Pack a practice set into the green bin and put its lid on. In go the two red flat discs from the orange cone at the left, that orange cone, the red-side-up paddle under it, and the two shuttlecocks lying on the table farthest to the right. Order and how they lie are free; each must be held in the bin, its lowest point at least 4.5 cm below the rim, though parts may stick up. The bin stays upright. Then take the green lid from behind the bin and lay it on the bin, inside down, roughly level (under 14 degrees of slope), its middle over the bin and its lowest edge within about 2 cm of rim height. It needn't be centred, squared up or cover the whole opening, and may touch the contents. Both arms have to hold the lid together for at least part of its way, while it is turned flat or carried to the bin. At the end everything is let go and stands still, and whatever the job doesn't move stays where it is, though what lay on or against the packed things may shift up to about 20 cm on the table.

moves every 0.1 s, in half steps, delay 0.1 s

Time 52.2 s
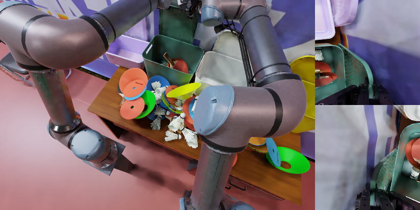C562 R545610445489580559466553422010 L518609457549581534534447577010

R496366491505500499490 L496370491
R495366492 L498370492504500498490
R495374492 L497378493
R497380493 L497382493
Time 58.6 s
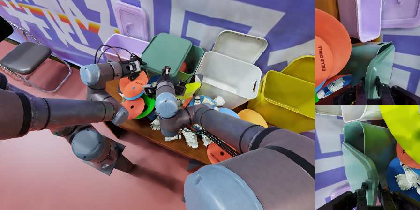C562 R512648375501548588479586453026 L487648387561549562521414547027

R504508498 L498506499
R504508498 L498504499
R504508498 L498504499
R504508498 L498504499
R504506498 L498504499
R503506499 L497504501
R503506499 L496504500
R503504499 L496504500
R503504499 L496504500
R503504499 L497502501
R503504499 L497502501
R503504499
R503504499
R503504499
R503504499
R503504499498502499522 L497502501500500500521
R503504499498502499522 L497502501500500500521
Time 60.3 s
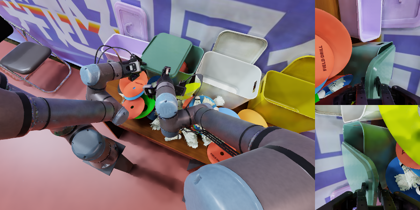C562 R512648375501548588479586453026 L487648387561550561521415547027

R503504499498502499522 L497502501500500500521
R504504500498502499522 L497500501500498500521
R504502500500500500521 L498500499500498500520
R502500501500500500506
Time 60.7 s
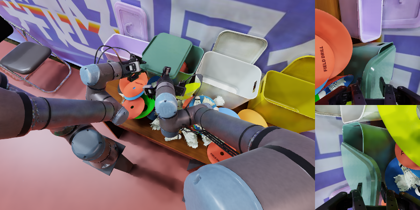C562 R513649375501549587479585452045 L486649387561550562521415548046

hold
hold
hold
hold
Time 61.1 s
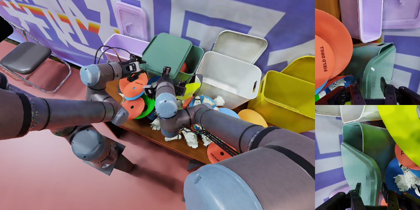C562 R513649375501549587479585452048 L486649387561550562521415548048

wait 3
R501490487 L489492491
R501482472 L479484480
R500468451 L464470466
R498454431 L453458455
R496428418 L443432444
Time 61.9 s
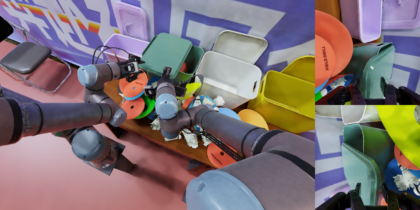C562 R513647372501549587480585452048 L484647385561550562521415548048

R497406409 L437408438
R497388409 L435392437
R499378410 L437380438
R499392425 L448392447
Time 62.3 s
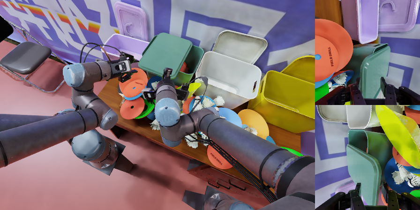C562 R513637362501549587480585452048 L477637378561550562521415548048

R499408436 L456408457
R498438457 L471436471
R499462471 L481460481
R499478483 L489478491
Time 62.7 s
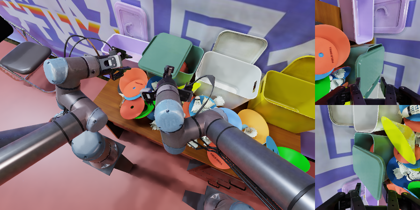C562 R513626355501549587480585452048 L472626372561550562521415548048

R498488492 L496488495
R500494496 L498492499
R499496497 L498494499
L500496500
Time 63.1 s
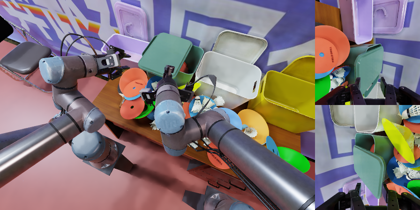C562 R513624353501549587480585452048 L471624371561550562521415548048

hold
hold
hold
hold
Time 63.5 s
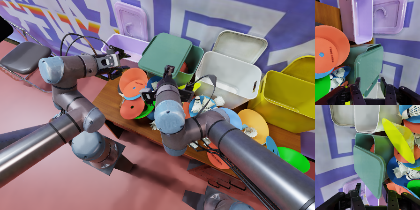C562 R513624353501549587480585452048 L471624371561550562521415548048

hold
hold
hold
hold
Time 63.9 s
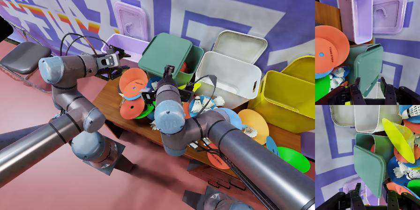C562 R512624353501549587479586452048 L471624371561550562521415548048

hold
hold
hold
hold
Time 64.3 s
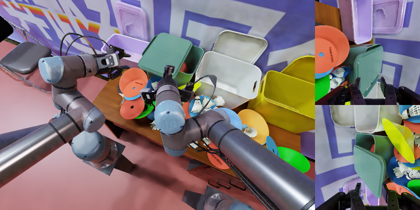C562 R512624353501549587479586452048 L471624371561550562521415548048

done
